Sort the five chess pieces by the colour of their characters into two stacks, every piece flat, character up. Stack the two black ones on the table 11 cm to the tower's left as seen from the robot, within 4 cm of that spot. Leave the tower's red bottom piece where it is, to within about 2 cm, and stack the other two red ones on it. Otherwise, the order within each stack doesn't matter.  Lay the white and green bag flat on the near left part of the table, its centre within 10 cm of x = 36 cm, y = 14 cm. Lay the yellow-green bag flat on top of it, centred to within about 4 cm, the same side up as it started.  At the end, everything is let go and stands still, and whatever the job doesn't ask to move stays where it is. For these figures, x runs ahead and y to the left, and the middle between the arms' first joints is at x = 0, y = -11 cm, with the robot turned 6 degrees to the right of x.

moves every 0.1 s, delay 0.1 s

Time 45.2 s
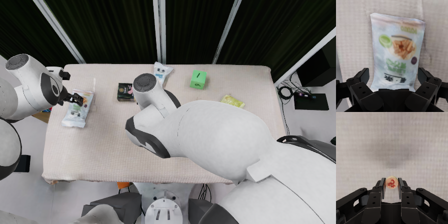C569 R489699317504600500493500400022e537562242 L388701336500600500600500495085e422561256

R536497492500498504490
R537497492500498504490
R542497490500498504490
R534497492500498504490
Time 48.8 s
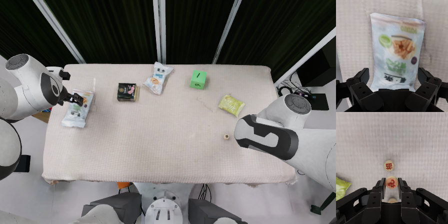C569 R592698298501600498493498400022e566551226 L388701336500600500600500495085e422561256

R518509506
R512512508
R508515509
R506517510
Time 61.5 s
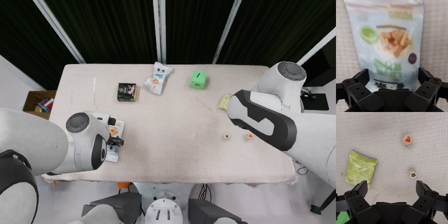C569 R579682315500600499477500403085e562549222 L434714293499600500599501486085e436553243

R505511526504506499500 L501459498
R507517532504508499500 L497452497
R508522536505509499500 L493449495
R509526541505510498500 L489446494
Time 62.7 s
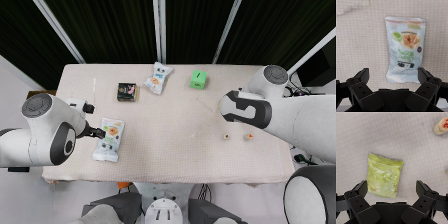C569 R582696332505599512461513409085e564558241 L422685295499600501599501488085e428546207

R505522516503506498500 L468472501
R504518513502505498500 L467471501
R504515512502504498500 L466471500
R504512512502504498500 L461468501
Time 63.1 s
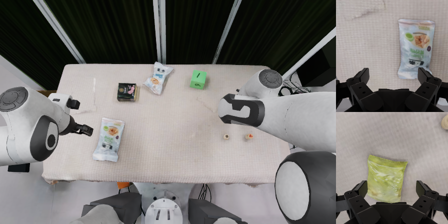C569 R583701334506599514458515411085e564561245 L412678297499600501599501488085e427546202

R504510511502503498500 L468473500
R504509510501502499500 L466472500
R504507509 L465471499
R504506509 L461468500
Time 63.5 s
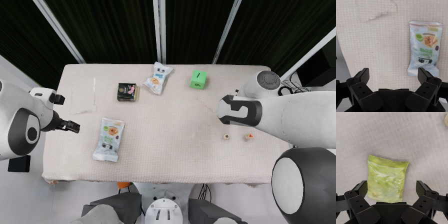C569 R583703335506599515457516411085e563562246 L403671298499600501599501488085e427547199

R504506509 L468473499
R503506509 L467472499
R503506508 L466471499
R503505505 L463470499
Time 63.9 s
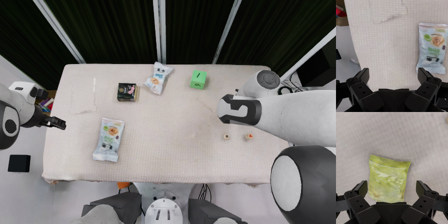C569 R583703336507599515456516411085e563562247 L393665300499600502599501488085e427547198

R502503503 L468474499
L471477498
L475481498498502500500
R499498499 L478483498497502500500
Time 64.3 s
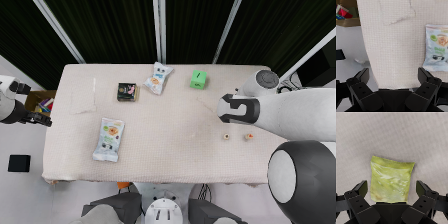C569 R584705337507599515456517412085e563564249 L384658301499600502599501488085e426547198

R499498499 L480486497497502500500
R499498499 L482488497497502499500
R499498498 L484490497497502499500
R499498498 L488493496497502499500
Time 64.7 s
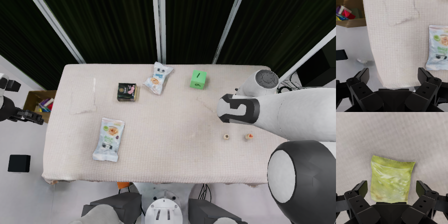C569 R584705337507599515456517412085e563564249 L380654301499600503599502487085e426547198

R500498498 L489493496497502499500
R500498498 L490493497497502499500
R500498498 L489492497497501499500
R499498498 L488492497497501499500
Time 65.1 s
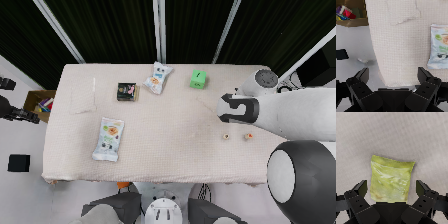C569 R584705337507599515456517412085e563564249 L377653302498600502599502487085e425547199

R499498498 L490494496498501499500
R499498498 L493495496498502499500
R499499498 L495496495498502499500
R499500497 L496497495498502499500
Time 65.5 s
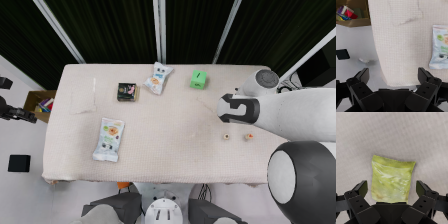C569 R584704337508599515456517412085e563563249 L376652302498600502599502487085e425547200

R499500497 L496497495498501499500
R499500498 L496497495498501499500
R500500499 L497497496
L498497498
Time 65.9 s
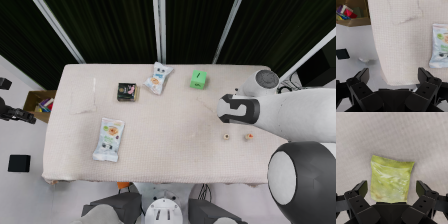C569 R584704337507599515456517412085e563563249 L375652301499600501599502487085e425547200

hold
hold
hold
hold
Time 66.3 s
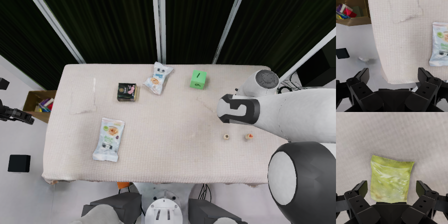C569 R584704337507599515456517412085e563563249 L374651301499600500599501486085e425547199

hold
hold
hold
hold
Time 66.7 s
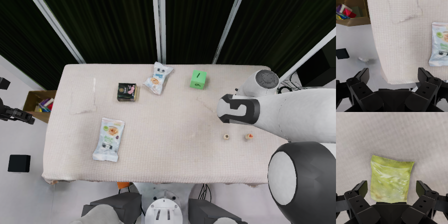C569 R584704337507599515456517412085e563563249 L375651301499600500599501486085e425547200

R500504500
R500508500
R500514501
R500520502
R501523504
R501524506
R502519509
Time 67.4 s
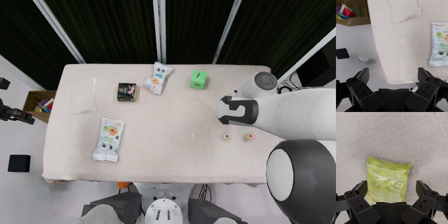C569 R584707335507599514456516412085e563564250 L375651301499600500599501486085e425547200

R503514513
R504510516
R505508517
R504508516499501501500
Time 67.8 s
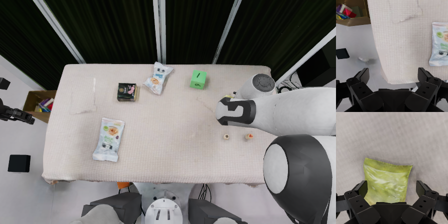C569 R584710336508599514456516412085e563566252 L375651301499600500599501486085e425547200

R504509513497501502500
R503510511495501503500
R503511510494501504500
R501511510493500505500
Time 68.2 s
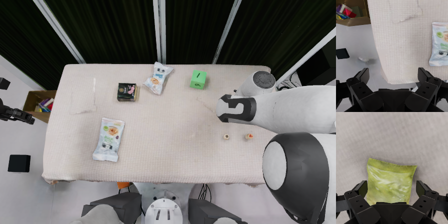C569 R585710337507599512455514412085e564567253 L375651301499600500599501486085e425547200

R500511510493500506500
R500511510493500506500
R499511511493499506500
R498511511493499506500
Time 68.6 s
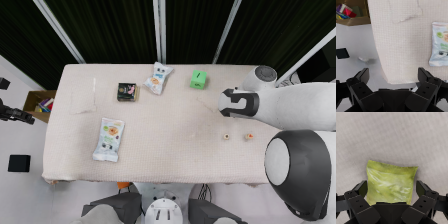C569 R586711337505600505454507412085e566568254 L375651301499600500599501486085e425547200

R497511511493499507500
R497511510494499507500
R497510510495498507500
R497510509497498506500
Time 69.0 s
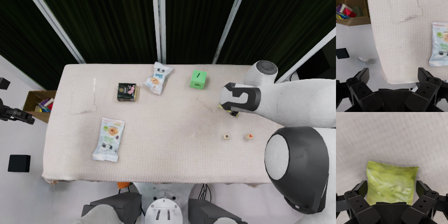C569 R586712338503600498453500411085e567570256 L375651301499600500599501486085e425547200

R497509509498498505500
R496508508499499505500
R495508508499499505500
R497507507499499504500
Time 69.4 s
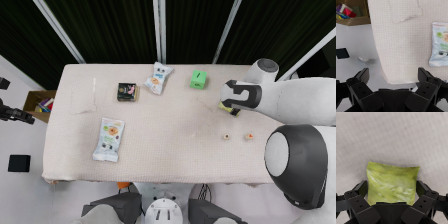C569 R586713339501600497454497411085e568571257 L375651301499600500599501486085e425547200

R498505505
R499504503
R499502501
hold
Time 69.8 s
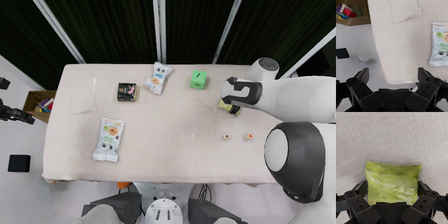C569 R585714340498600496455495411085e569573258 L375651301499600500599501486085e425547200

hold
R500498499
R500498499
R500498499
R500498499
R500498499
R500498499
R500498499
R500498499
R500498499
R500498499
R500498499
R500498499
R500498499
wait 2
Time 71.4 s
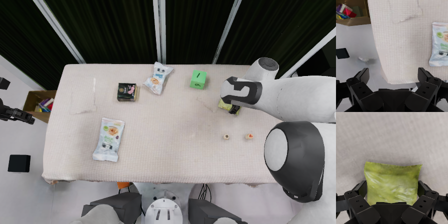C569 R585714341498600496455495411085e569573258 L375651301499600500599501486085e425547200

R500500498
R500500498
R500500497
R500500498500500500483
R500500498500500500483
R500500499500500500486
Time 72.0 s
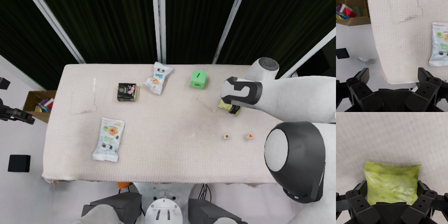C569 R585714341498600496455495411078e569573258 L375651301499600500599501486085e425547200

R500501499500500500495
R501501500500500500495
R501501500500500500495
R501496500
R501491500
R501477500500497500490
R501464500500495500490
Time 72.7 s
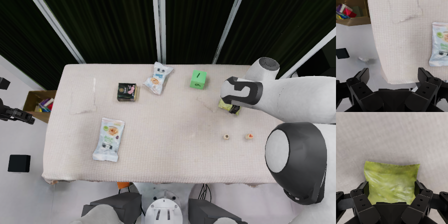C569 R585713340498600496455495411073e568572257 L375651301499600500599501486085e425547200

R498447499501488499490
R495435498501482499490
R482445493501479499490
R469458488501478499490
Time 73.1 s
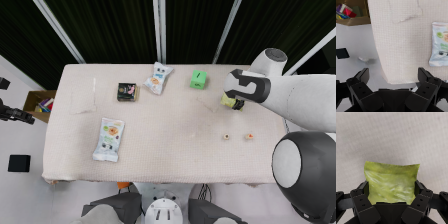C569 R584700341497600496464496407073e567566252 L375651301499600500599501486085e425547200

R463475485501480498490
R459489483500481498490
R457496483500482498490
R457498485501482498490
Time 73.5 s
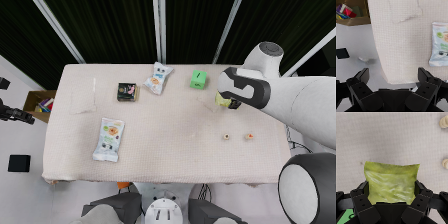C569 R572692338497600496481496402073e564560245 L375651301499600500599501486085e425547200

R470498491502486498490
R470497493503486498490
R468497494504486498490
R463497493504484498490
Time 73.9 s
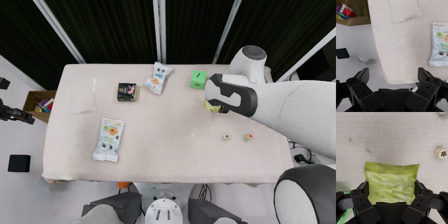C569 R560692333497600495494494400073e561559242 L375651301499600500599501486085e425547200

R470497495504487498490
R468497495504486498490
R466497495504485498490
R461497494504484498490
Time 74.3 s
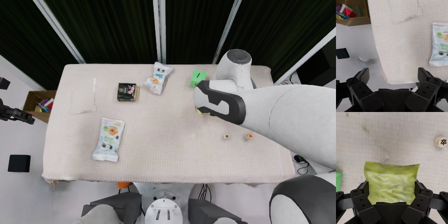C569 R549692330498600495506495400073e558557240 L375651301499600500599501486085e425547200

R469497496504487498490
R467497496504486498490
R466497495504485499490
R461497495505484499490
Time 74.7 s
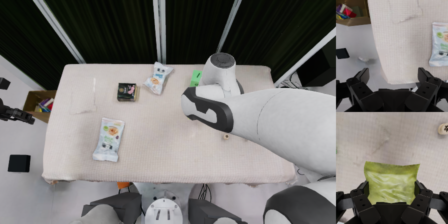C569 R538692327499600495518495402073e555557239 L375651301499600500599501486085e425547200

R469497497504487499490
R467497497504487499490
R465497496504485499490
R460497496505484499490
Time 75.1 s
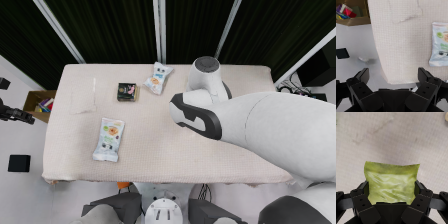C569 R527692324499600495530496405073e553556238 L375651301499600500599501486085e425547200

R468498498505487499490
R466498497504486499490
R464498497504485499490
R459498496504484500490
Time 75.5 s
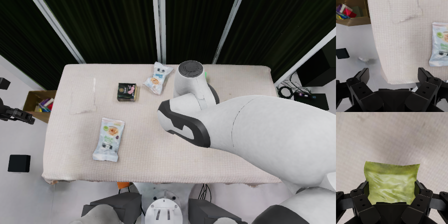C569 R516692321500600496542497409073e550556238 L375651301499600500599501486085e425547200

R466498499504487500490
R464499499504486500490
R462499500504485500490
R456500500503484500490
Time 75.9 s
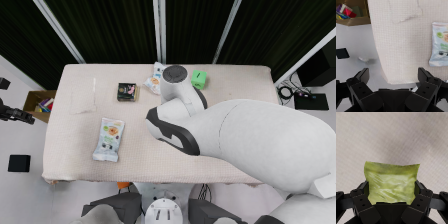C569 R505692317500600497553497415073e547556237 L375651301499600500599501486085e425547200

R463500503503487500490
R460501504503486500490
R458503504502485500490
R453504503502484500490
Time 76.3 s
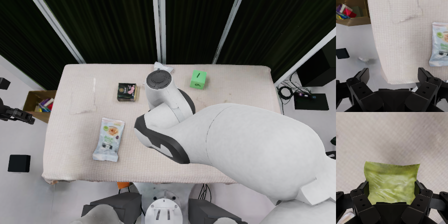C569 R494691313500600498563498422073e545556236 L375651301499600500599501486085e425547200

R461504505502487500490
R459504504501486500490
R458503503501485500490
R453503502501484500490
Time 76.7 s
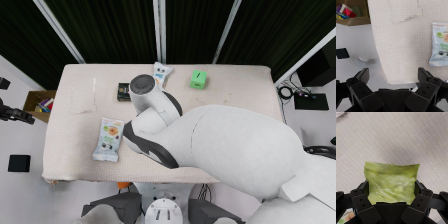C569 R483691311500600499572500431073e541558238 L375651301499600500599501486085e425547200

R461503504501487500490
R459503503501486499490
R457503502500485499490
R452503501500484499490
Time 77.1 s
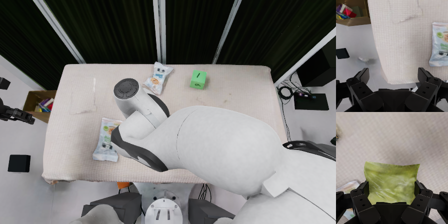C569 R472691308500600500580500441073e538560239 L375651301499600500599501486085e425547200

R459503503500487500490
R457504503501487500490
R456504503501485499490
R451504502501484499490
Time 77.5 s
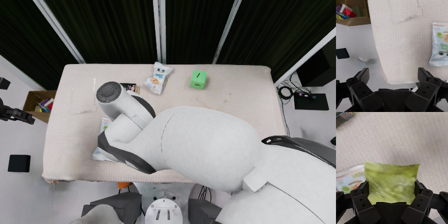C569 R460692305499600499587500451073e534562241 L375651301499600500599501486085e425547200

R459504503501487499490
R457504503501487500490
R455504503501486500490
R451504502501484500490
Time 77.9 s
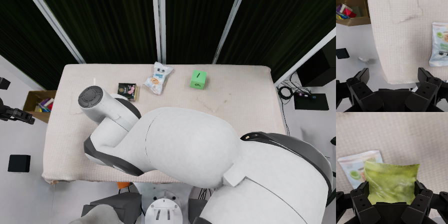C569 R449692302500600499593500463073e530566243 L375651301499600500599501486085e425547200

R460504504501487499490
R466514505501487499490
R474522508501486499490
R478527509500486500490
